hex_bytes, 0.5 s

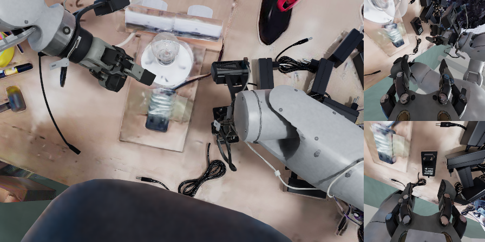R 101 898 136, -15 99 7, 98 14 11, 68. L -81 768 207, 70 65 -28, 63 -76 -18, 73. Camera 1007, 0 99 17, 100 0 0

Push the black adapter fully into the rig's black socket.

82D8318636B37C47D6679800800800800800800683
